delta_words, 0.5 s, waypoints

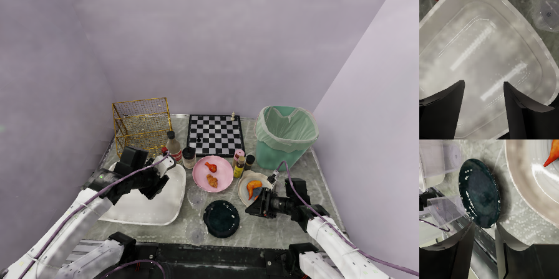R 184 727 236, -71 61 36, 66 75 3, 26. L -187 644 301, 35 81 47, 67 13 -73, 51. Camera 809, 2 77 63, 100 -3 0

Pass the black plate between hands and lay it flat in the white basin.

R left 3 down 3 near 8 tipnear 2 ccw 1 tipleft 1 open 1 L right 0 tipaway 0 open 1
